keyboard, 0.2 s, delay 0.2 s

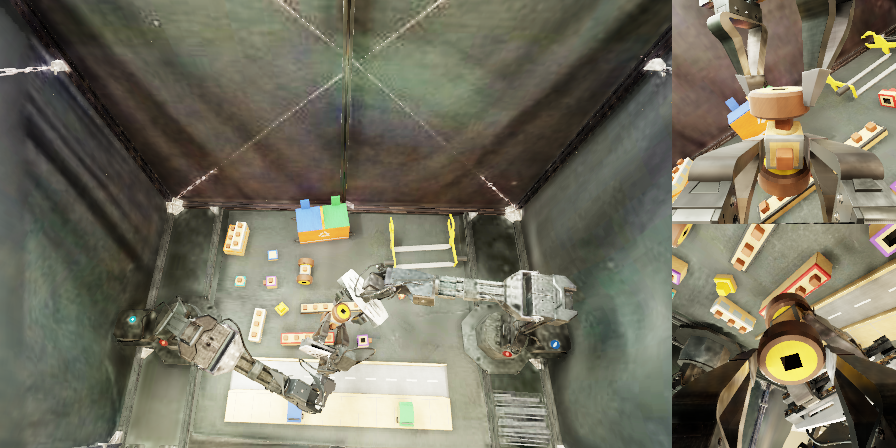R 20 1053 252, -48 87 -11, 61 24 -75, 51. L -3 1091 239, 24 12 96, 83 49 -27, 31. Camera 1240, 0 90 44, 100 0 0

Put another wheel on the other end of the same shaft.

R> a1 s12 x41 L> a2 f1 w4 q1 x31
